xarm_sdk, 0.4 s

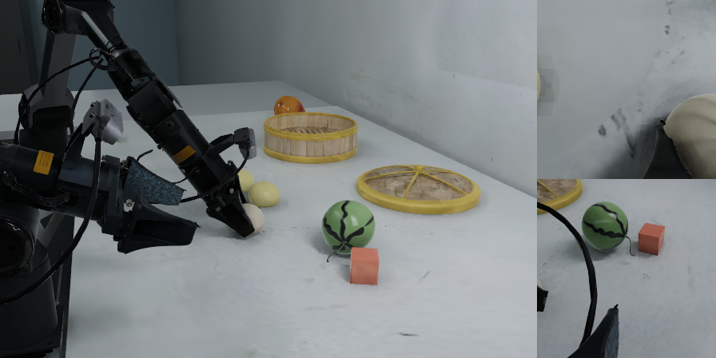R 175 -305 126, 93 -2 -37, -3 -100 -3, 100. L 302 -122 21, 55 -14 -82, -26 -97 -1, 42. Camera 106 -856 356, 29 90 -33, 95 -30 0
right.set_servo_cartesian([174.7, -305.1, 126.5, -176.0, -68.3, -5.5])
right.set_gripper_position(850)
left.set_servo_cartesian([301.6, -122.0, 20.8, -179.1, -34.6, -15.4])
left.set_gripper_position(359)

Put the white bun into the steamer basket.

left.set_servo_cartesian([316.9, -101.1, 87.4, -178.9, -34.8, -15.1])
left.set_gripper_position(0)
